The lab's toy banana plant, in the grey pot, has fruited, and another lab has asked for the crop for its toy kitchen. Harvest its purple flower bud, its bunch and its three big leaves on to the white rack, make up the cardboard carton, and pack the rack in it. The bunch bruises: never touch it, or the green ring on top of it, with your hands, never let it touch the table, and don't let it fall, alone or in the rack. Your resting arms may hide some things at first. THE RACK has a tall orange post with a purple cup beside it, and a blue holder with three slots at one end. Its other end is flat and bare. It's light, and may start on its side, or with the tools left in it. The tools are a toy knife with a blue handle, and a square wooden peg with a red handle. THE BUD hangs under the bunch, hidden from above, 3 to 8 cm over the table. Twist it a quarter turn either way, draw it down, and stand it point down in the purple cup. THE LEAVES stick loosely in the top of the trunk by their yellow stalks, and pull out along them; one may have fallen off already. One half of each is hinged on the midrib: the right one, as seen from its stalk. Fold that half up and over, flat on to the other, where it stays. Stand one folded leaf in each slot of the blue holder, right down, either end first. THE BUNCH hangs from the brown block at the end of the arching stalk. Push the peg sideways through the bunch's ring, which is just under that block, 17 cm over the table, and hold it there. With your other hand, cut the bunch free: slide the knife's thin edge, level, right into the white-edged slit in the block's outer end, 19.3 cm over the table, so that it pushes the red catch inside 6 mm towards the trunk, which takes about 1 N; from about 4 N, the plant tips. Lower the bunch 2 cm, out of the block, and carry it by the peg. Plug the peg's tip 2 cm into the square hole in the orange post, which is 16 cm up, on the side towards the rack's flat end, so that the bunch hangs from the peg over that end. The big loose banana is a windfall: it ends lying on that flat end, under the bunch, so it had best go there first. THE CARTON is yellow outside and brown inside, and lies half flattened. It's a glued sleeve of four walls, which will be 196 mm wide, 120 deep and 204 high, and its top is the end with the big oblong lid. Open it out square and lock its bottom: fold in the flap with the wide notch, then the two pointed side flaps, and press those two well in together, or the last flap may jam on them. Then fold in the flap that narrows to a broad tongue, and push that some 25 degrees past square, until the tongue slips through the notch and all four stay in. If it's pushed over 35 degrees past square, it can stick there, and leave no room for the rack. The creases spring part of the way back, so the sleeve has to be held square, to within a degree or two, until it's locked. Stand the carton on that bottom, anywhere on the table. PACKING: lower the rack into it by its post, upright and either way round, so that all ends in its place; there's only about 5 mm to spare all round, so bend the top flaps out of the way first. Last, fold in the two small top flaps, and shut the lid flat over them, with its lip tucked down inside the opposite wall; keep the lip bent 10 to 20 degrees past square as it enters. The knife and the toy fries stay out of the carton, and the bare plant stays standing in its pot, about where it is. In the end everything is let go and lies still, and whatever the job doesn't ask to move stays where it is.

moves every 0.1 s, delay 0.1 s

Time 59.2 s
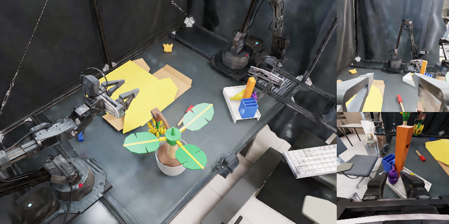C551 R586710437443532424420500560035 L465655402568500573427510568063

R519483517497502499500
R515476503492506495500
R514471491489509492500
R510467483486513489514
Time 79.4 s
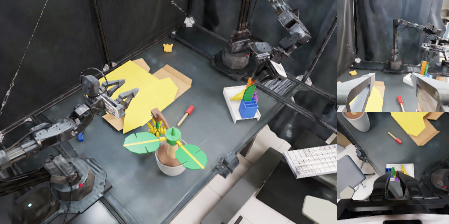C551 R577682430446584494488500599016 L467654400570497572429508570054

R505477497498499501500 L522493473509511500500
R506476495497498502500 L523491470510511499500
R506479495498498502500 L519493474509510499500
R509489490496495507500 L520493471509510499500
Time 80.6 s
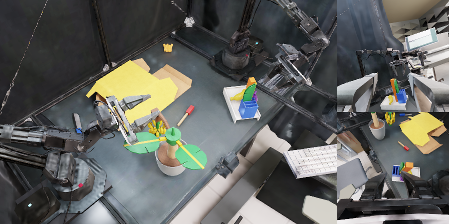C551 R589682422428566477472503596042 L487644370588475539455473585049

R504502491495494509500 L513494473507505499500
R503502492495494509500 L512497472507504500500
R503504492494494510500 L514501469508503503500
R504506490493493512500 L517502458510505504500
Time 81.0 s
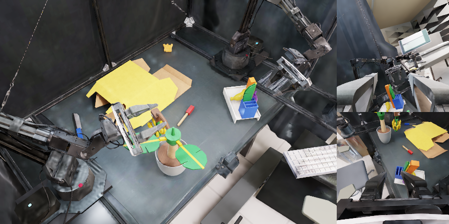C551 R591685420423556468465504593042 L492644360591473532459462583049

R503502493495495508500 L512501469506504502500
R503502492495494508500 L510506472506502503500
R503504491493493510500 L511510470508500505500
R504507490493492512500 L512513462510501506500
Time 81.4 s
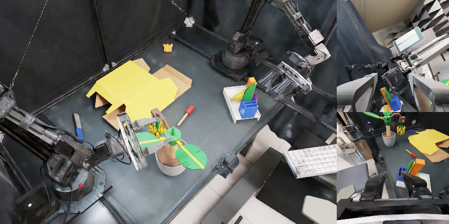C551 R593688417420545460458505590042 L497647350593475527464451579049

R505508490493491513500 L511518463511500507500
R506509489492490513500 L509522466511499508500
R506507490493491511500 L506520472509499507500
R508509490493489512500 L504523475509497508500
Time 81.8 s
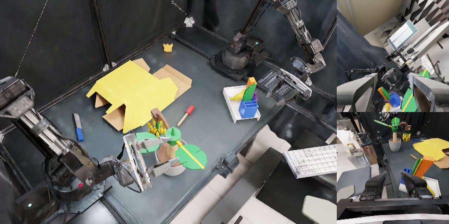C551 R595693415419530449448505585042 L501655338595482525469436570049

R509512490493488513500 L503528478511495509500
R508509492494490511500 L501522482508497507500
R511511491494489511500 L499524486509496507500
R513514490493488512500 L497529489510494508500
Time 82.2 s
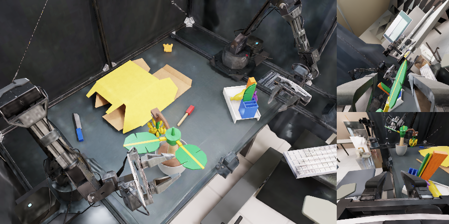C551 R598699412424516438437502578042 L502665332595489528474424559049

R510509493495490509500 L497521491507495505500
R505501497497495505500 L496519494507495505500
R501495498498498502500 L496519497507494505500
R499494499 L495520497507495506500
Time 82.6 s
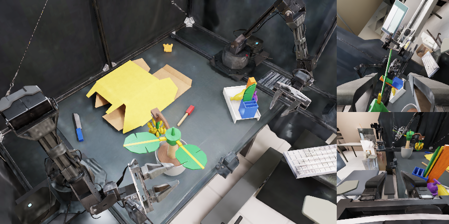C551 R601703410429507430430499571042 L501675331593494535477415547049

R499494499 L496511497504497503500
R499494499 L496509498503498502500
R499494500 L496507499503497501500
R498496500 L496508499503498502500
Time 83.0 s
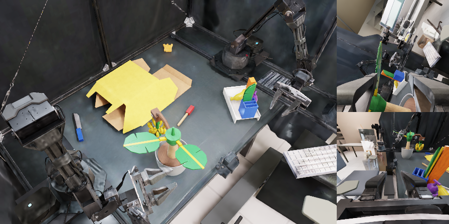C551 R601703410429506430429499571042 L500680331591497540479410539049

R499496499 L497506498502498502500
R499496499 L497505498502498501500
R500497500 L497504497502499501500
L497504497502499501500
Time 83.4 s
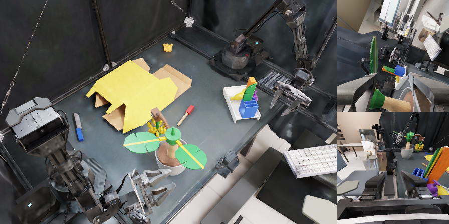C551 R601702410429506429429499571042 L500684332590498544481408534049

L497504498
L498501497
L498499497
L498497497
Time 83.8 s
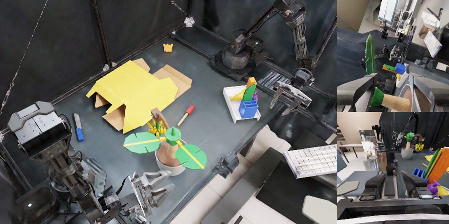C551 R601702410429506429429499571042 L499686332589498546483406530049

L498497497
L499497497
L499497497
L499497497
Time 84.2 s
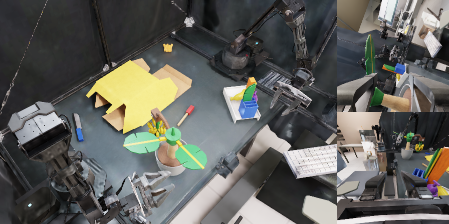C551 R601702410429506429429499571042 L499686332589498545482407531049

L499497498
L499497500
L499498501
hold
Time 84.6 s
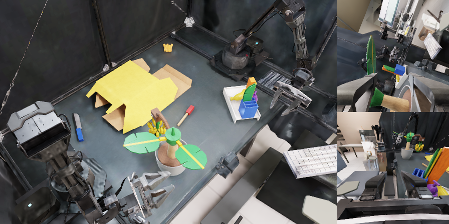C551 R601702410429506429429499571042 L499685331589498545482407532049

hold
hold
L512498508
L524496515
L530497521
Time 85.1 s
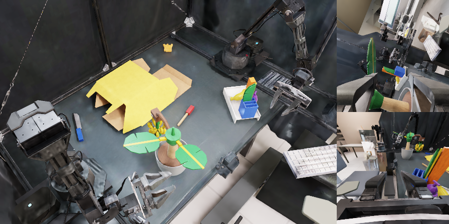C551 R601702410429506429429499571042 L501685331590498543482407533049

L531497520
L519490513
L509485509
L502480507
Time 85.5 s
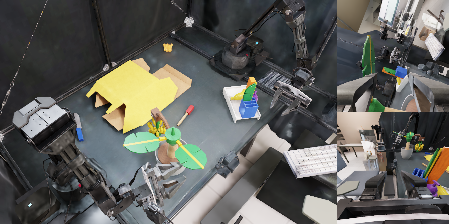C551 R601702410429506429429499571042 L508683338590498544482407532049

L500480508
L501482510
L502485511
L503486511
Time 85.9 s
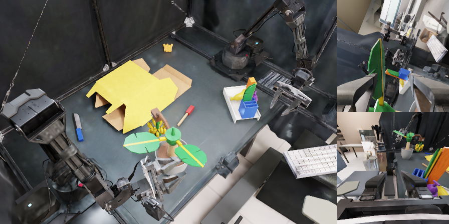C551 R601702410429506429429499571042 L508677339590498543482407533049

L503487511
L505487512
L508489512
L511491512
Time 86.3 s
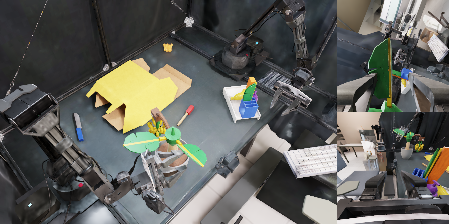C551 R601702410429506429429499571042 L509673342590498543483407533049

L513492511
L515495510
L516497509
L518500505
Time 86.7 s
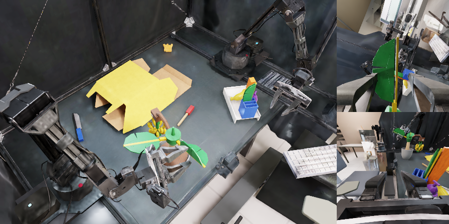C551 R601702410429506429429499571042 L512671344590498543482407533049

L519502502
L519502499
L518501497
L516498493
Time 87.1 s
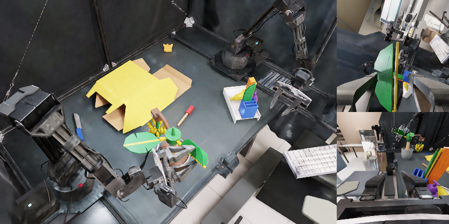C551 R601702410429506429429499571042 L517671345590498544482407533049

L514495491
L512493489
L509496490
L508498493
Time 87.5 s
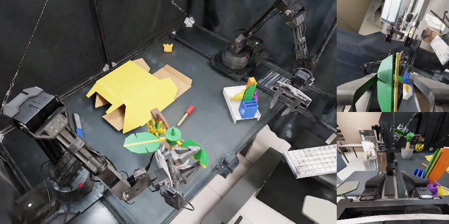C551 R601702410429506429429499571042 L520670342590498544481407533049

L507497493
L508496492
L508496490
L508496491
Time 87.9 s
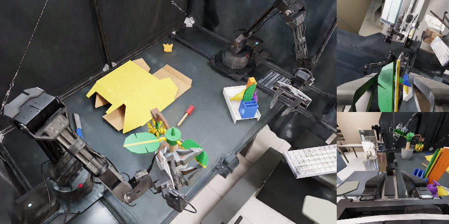C551 R601702410429506429429499571042 L521669341590498545481407533049

L507497493
L505499495500500500460
L504500497501500500460
L504500497500500500465
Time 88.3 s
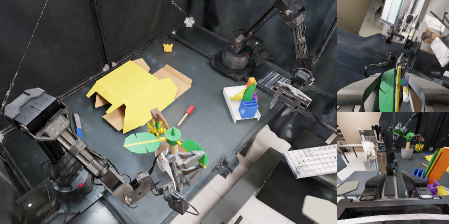C551 R601702410429506429429499571042 L522668339589498545481407533026

L504501497500500500484
L504501498500500500493
L503500498500500500493
L502499498500501500493
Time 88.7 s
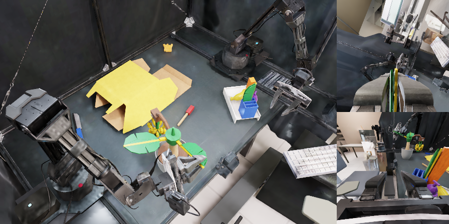C551 R601702410429506429429499571042 L523668339589498545481407533008

L502499498
L501499499
hold
L501498500
